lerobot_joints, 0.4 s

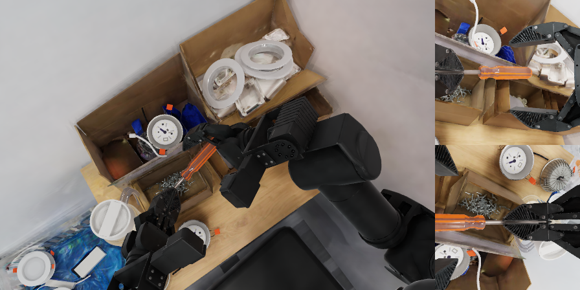R joints 1 -8 12 -132 60 5 94, 390 -47 170, 32 49 -81, 85 23 48, 104. L joints -12 54 -45 -148 -3 52 -21, 373 38 164, 53 -59 -60, -83 -23 -51, 6. Camera 236 30 816, 24 -20 -95, -60 -80 1
{"right_j1.pos": 1.1, "right_j2.pos": -8.2, "right_j3.pos": 11.5, "right_j4.pos": -132.1, "right_j5.pos": 59.7, "right_j6.pos": 4.8, "right_j7.pos": 94.4, "right_grip.pos": 97, "left_j1.pos": -12.5, "left_j2.pos": 53.9, "left_j3.pos": -45.0, "left_j4.pos": -147.7, "left_j5.pos": -3.4, "left_j6.pos": 52.5, "left_j7.pos": -21.4, "left_grip.pos": 5}

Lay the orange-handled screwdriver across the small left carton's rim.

{"right_j1.pos": 1.2, "right_j2.pos": -8.2, "right_j3.pos": 11.5, "right_j4.pos": -132.1, "right_j5.pos": 59.7, "right_j6.pos": 4.8, "right_j7.pos": 94.4, "right_grip.pos": 28, "left_j1.pos": -12.5, "left_j2.pos": 53.9, "left_j3.pos": -45.0, "left_j4.pos": -147.7, "left_j5.pos": -3.4, "left_j6.pos": 52.5, "left_j7.pos": -21.4, "left_grip.pos": 0}
